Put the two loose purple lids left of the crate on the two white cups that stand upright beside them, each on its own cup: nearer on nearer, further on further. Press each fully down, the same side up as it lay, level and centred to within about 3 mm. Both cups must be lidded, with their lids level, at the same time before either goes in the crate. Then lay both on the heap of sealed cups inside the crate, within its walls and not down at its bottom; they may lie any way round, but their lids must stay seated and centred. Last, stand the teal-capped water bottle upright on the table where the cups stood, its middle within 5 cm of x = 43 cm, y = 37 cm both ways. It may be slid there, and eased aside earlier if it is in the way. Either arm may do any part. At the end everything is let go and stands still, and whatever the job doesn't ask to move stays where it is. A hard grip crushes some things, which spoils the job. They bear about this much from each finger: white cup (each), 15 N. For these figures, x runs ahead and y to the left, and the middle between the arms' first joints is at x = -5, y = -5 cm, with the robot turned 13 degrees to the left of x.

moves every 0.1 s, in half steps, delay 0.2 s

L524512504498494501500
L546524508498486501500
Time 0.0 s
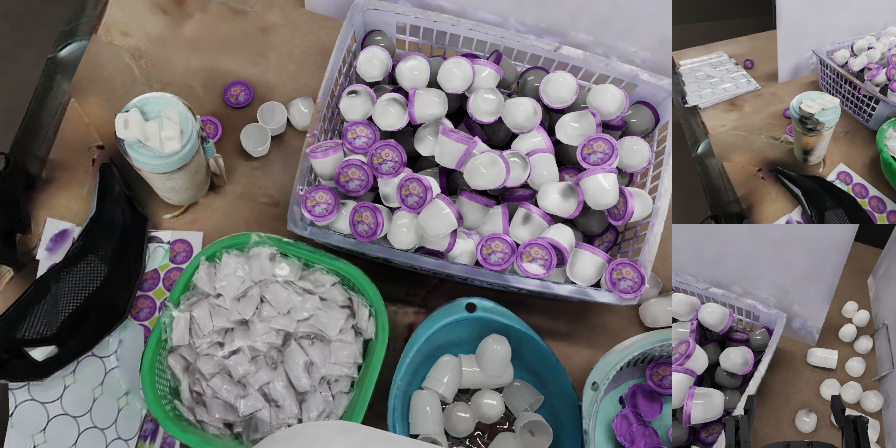C571 R615671318500557582600496503071e579665199 L395671314555557560574500432070e394619200

L566532505496482501500
L570532506496480499500
L570528506496482499500
L569530510496478499500
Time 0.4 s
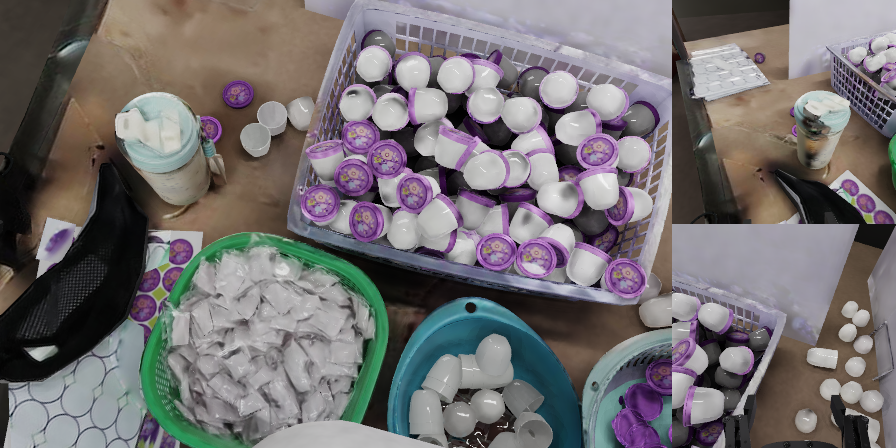C571 R615671318500557582600496503071e579665199 L403676316547559565581500441070e397621197

L569530516496472501500
L555520512496480499500
L558516513496480499500
L557524520496470501500
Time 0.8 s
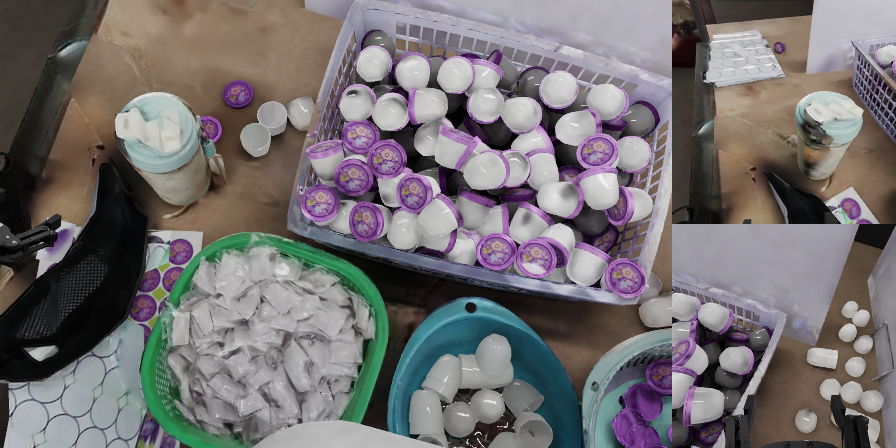C571 R615671318500557582600496503071e579665199 L415682318535562570590499456070e403626192

L553514512498482499500
L553514512498482499500e525538508
L553524519496472501500
L557518511497484497500
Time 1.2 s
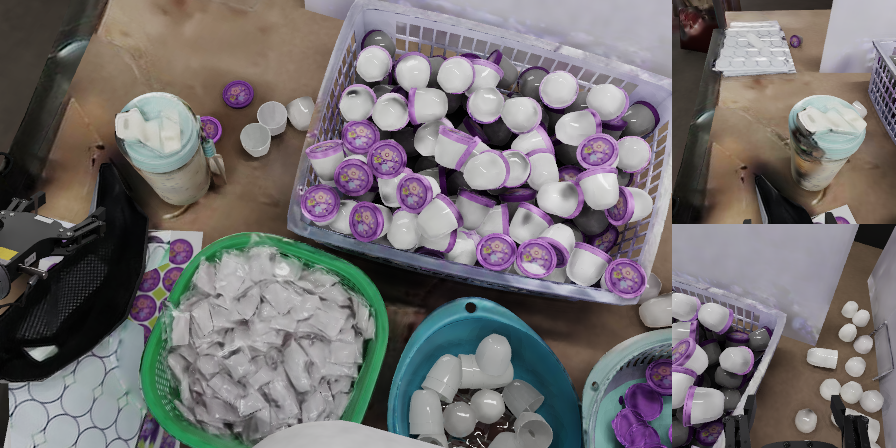C571 R615671318500557582600496503071e579665199 L423687321519566573597500475070e409635192

L555514512499484496500
L553524511496474501500
L562522508497480497500
L561518510499484496500
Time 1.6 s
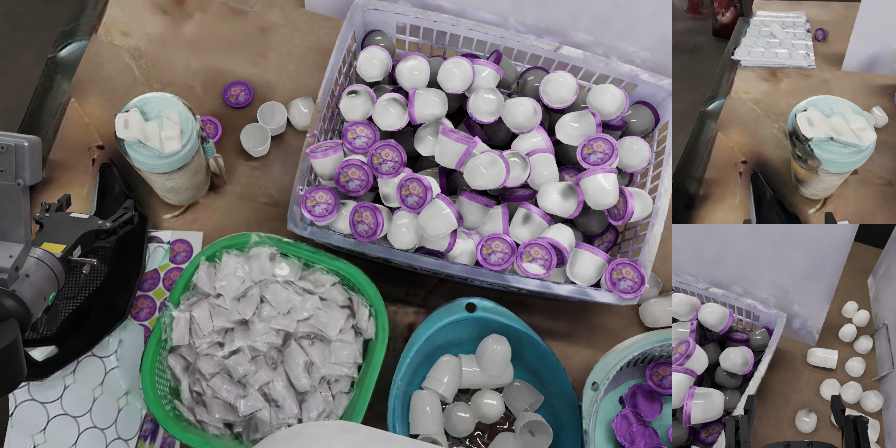C571 R615671318500557582600496503071e579665199 L433693323506568573600500492070e417644195

L550524507498482501500
L555526506498484499500
L543524505497486497500
L528514505497492497500
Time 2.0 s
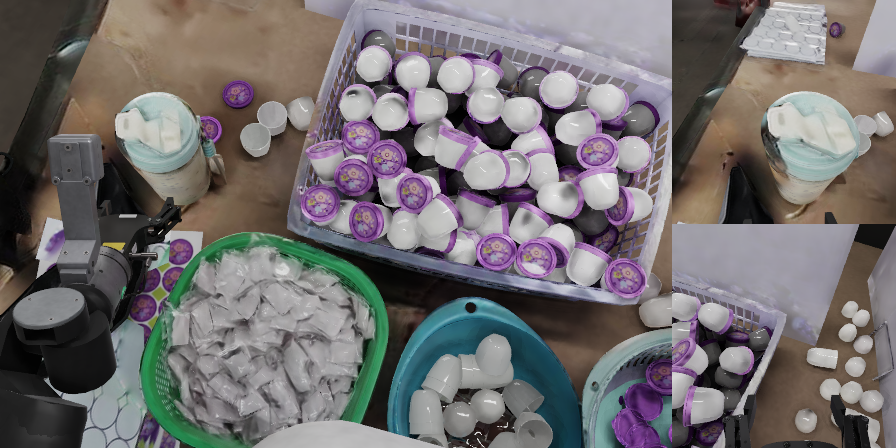C571 R615671318500557582600496503071e579665199 L441696324498569573600500502070e428652197

L516514506498494499500
L511516509498492501500
L513518509498494501500
L510514508500496500500e501506512
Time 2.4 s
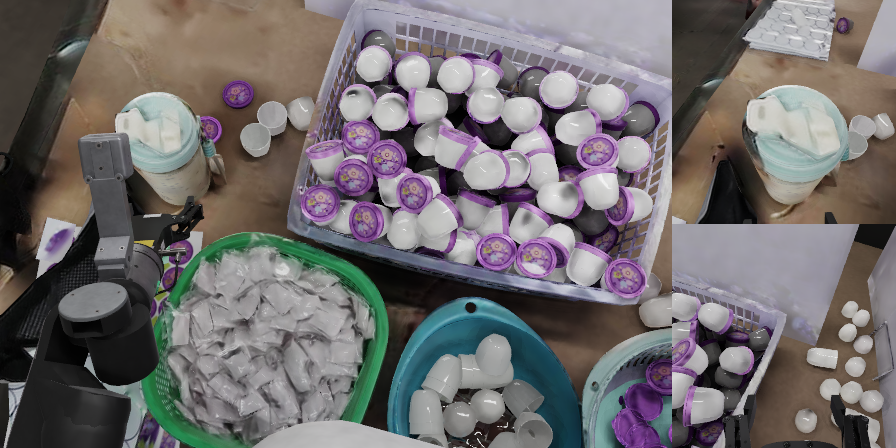C571 R615671318500557582600496503071e579665199 L446700325493570571600500510070e435657200

L506512507500496500500e495504512
L505510505500496500500
L506508507
L506510507498496501500
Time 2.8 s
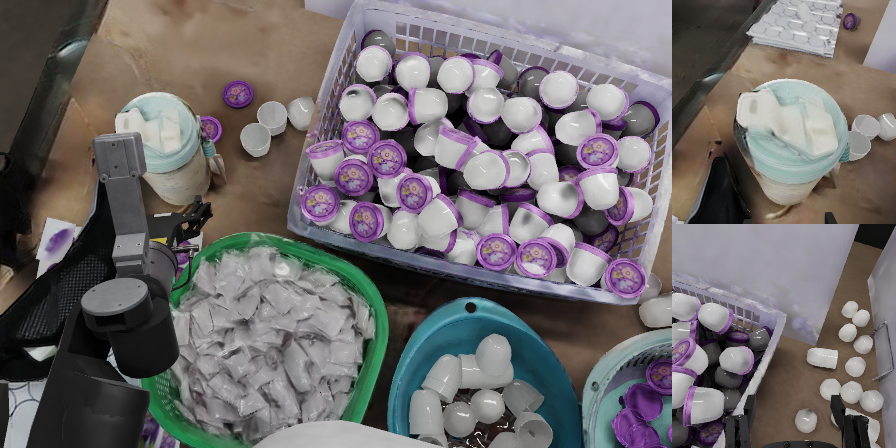C571 R615671318500557582600496503071e579665199 L448702326491570570599500512070e437658202

L504508505
L505504503e494502508
Le488498503
hold
